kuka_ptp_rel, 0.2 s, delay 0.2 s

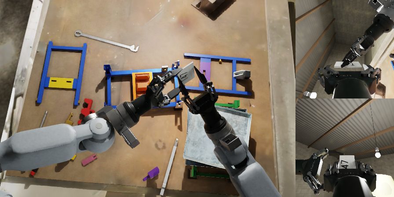R joints -61 58 -1 111 25 27 -3, 487 -29 417, 62 56 56, 61 -78 11, 53. L joints -16 -26 81 -125 3 10 -28, 483 -20 400, 61 -78 11, -9 -20 -98, 101. Camera 156 56 1149, 32 3 -95, 8 -100 0

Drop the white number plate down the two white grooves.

R: GRIP(11.9)
L: PTP_REL {A1 -0.03, A2 -0.98, A3 -0.30, A4 0.52, A5 -0.49, A6 0.37, A7 0.09}
L: GRIP(101.5)
